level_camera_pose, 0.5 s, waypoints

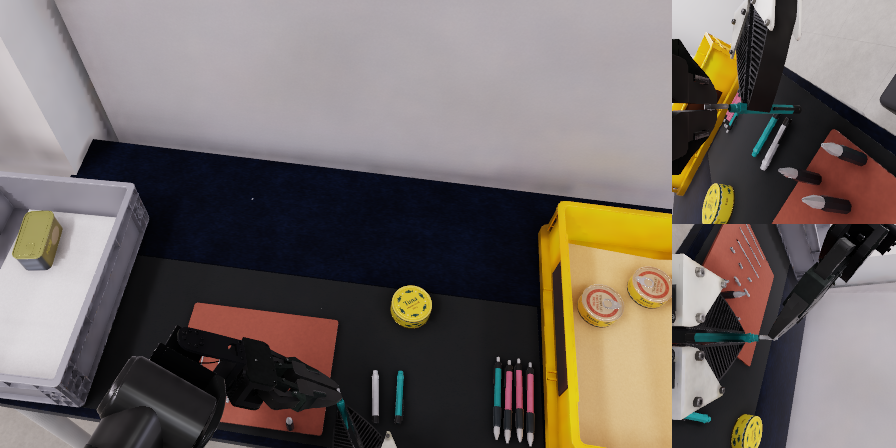R 13 913 255, -34 24 91, 94 1 35, 10. L -7 865 278, 81 59 0, -25 34 91, 5. Camera 1001, 0 83 55, 100 0 0
R503728314466524591594501535010 L498716320581559500475534591005

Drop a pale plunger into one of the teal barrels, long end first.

R503728314466524591594500535000 L499718319581558500475535590000
